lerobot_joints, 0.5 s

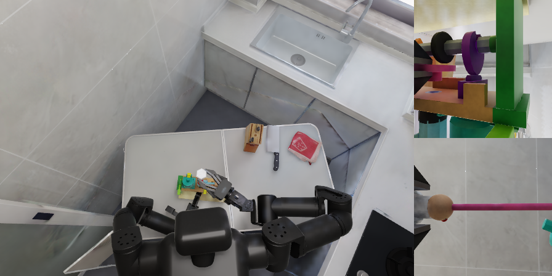R joints -51 -72 101 -147 143 18 33, 281 -17 383, 64 77 4, -77 64 2, 42. L joints -40 22 -125 -105 -162 -70 -88, 258 9 93, 89 -46 -2, 1 -3 100, 8. Camera 76 -20 1373, 35 -2 -93, -8 -100 0
{"right_j1.pos": -50.6, "right_j2.pos": -72.5, "right_j3.pos": 101.0, "right_j4.pos": -147.4, "right_j5.pos": 143.4, "right_j6.pos": 17.5, "right_j7.pos": 32.9, "right_grip.pos": 39, "left_j1.pos": -40.3, "left_j2.pos": 22.3, "left_j3.pos": -125.0, "left_j4.pos": -104.6, "left_j5.pos": -161.6, "left_j6.pos": -69.8, "left_j7.pos": -87.7, "left_grip.pos": 8}

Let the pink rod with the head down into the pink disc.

{"right_j1.pos": -49.2, "right_j2.pos": -71.1, "right_j3.pos": 101.8, "right_j4.pos": -144.8, "right_j5.pos": 145.3, "right_j6.pos": 19.2, "right_j7.pos": 33.1, "right_grip.pos": 28, "left_j1.pos": -40.3, "left_j2.pos": 22.3, "left_j3.pos": -125.0, "left_j4.pos": -104.6, "left_j5.pos": -161.6, "left_j6.pos": -69.8, "left_j7.pos": -87.7, "left_grip.pos": 5}
